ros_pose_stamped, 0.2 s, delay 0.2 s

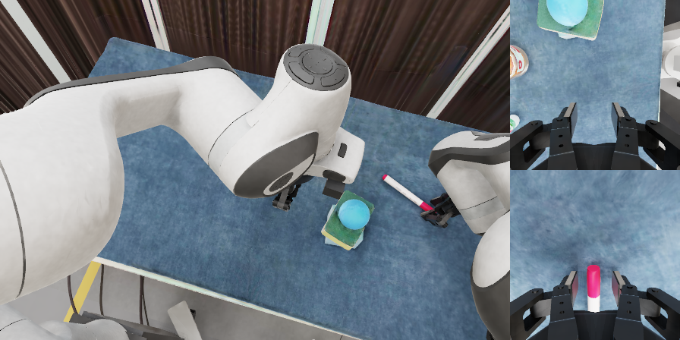R 514 -367 25, 9 22 -97, -90 43 1, 38. L 372 -38 234, 0 0 -100, -100 6 0, 38. Camera 105 -55 860, 41 13 -90, 29 -96 0
right_pose: {position: {x: 0.5139, y: -0.3671, z: 0.0250}, orientation: {x: -0.530, y: 0.839, z: 0.069, w: 0.099}}
right_gripper: {position: 0.0376}
left_pose: {position: {x: 0.3721, y: -0.0376, z: 0.2336}, orientation: {x: -0.684, y: 0.729, z: 0.002, w: 0.000}}
left_gripper: {position: 0.0384}

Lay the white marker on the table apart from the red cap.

right_pose: {position: {x: 0.5153, y: -0.3686, z: 0.0251}, orientation: {x: -0.530, y: 0.839, z: 0.064, w: 0.100}}
right_gripper: {position: 0.0375}
left_pose: {position: {x: 0.3722, y: -0.0375, z: 0.2336}, orientation: {x: -0.685, y: 0.729, z: 0.003, w: 0.001}}
left_gripper: {position: 0.0379}
